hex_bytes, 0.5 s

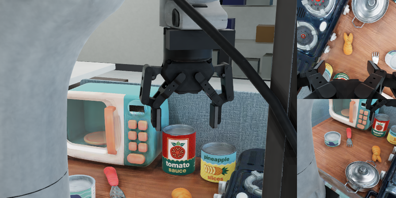R 60 196 607, 0 100 0, -99 0 -16, 85. Camera 332, 0 24 97, 100 0 0

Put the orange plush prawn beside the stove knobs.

done
